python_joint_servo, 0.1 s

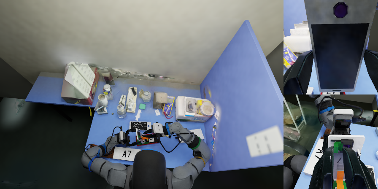R joints -57 -50 24 -27 60 44 51, 200 25 255, -18 91 -38, 98 20 2, 11. L joints -33 72 -79 -1 -71 -58 -44, 210 63 169, 20 -96 22, -98 -21 0, 64. Camera 6 42 1026, 50 2 -87, 8 -100 2
right.servo_j([-0.986, -0.878, 0.424, -0.478, 1.053, 0.767, 0.898])
right.gripper.move(0.011)
left.servo_j([-0.578, 1.257, -1.382, -0.016, -1.243, -1.019, -0.775])
left.gripper.move(0.064)

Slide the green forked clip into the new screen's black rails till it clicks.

right.servo_j([-0.988, -0.879, 0.428, -0.478, 1.058, 0.776, 0.914])
right.gripper.move(0.013)
left.servo_j([-0.582, 1.330, -1.394, -0.017, -1.225, -0.979, -0.766])
left.gripper.move(0.052)
